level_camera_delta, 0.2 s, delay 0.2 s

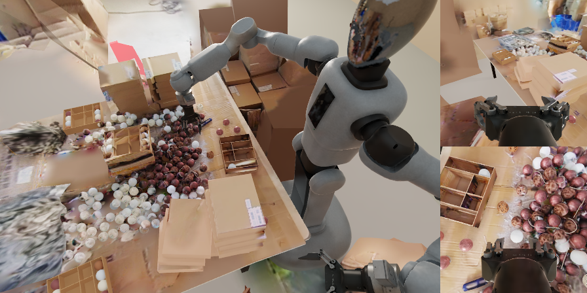R -138 1052 876, 13 95 -28, -91 0 -41, 58. L 206 805 160, -79 59 16, 21 2 98, 102. Camera 1138, -1 80 61, 100 1 0

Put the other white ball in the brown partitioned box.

R489501510500499500501
